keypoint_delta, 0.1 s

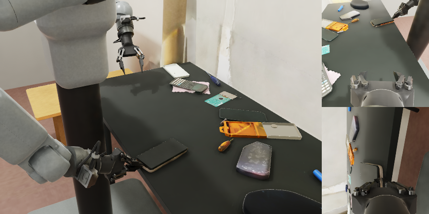R -61 621 750, 66 49 57, -37 87 -32, 8. L -118 535 1262, 22 70 -68, -95 0 -30, 76. Camera 637, 0 49 87, 100 0 0

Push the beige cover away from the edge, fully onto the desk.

R507500505499502499503494502 L500500500496500499504500501
